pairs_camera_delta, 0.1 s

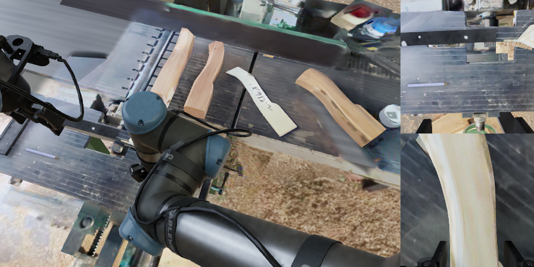R -96 109 746, 0 46 89, 94 -31 16, 65. L -345 -16 613, 0 46 89, 95 27 -14, 87. Camera 738, 0 -46 -89

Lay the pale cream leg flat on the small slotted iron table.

R: position x=+0 y=-9 z=-18 rotation rx=+0.0 ry=+0.1 rz=-0.1 grip=+23 | L: position x=+0 y=+0 z=+0 grip=+1
